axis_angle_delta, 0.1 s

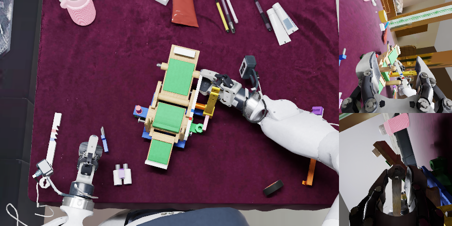R 522 -62 116, 53 84 -9, -31 9 -95, 31. L 320 220 192, 99 -15 -5, 2 -21 98, 69. Camera 118 21 1326, 24 0 -97, 2 -100 0

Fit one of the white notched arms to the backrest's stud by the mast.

right position: 0.0 -0.1 -0.2; rotation: -0.27 -0.96 0.01 4.6; gripper: 0.0
left position: 0.0 0.0 0.0; rotation: 0.16 0.05 0.99 0.1; gripper: 6.9
